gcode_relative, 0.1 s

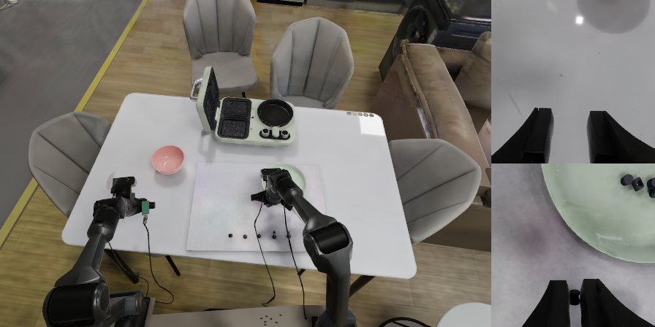R 392 -108 60, 14 2 -99, 16 -99 1, 7. L 292 347 143, 47 9 -88, 17 -98 -1, 24. Camera -99 -29 1029, 56 3 -83, 9 -100 3

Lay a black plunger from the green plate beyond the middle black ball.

T1 G91 G1 X-17.5 Y7.0 Z-0.2 A-0.1 B0.1 C0.5 S2.7
T2 G91 G1 X0.0 Y0.0 Z0.0 A0.0 B0.0 C0.0 S23.3
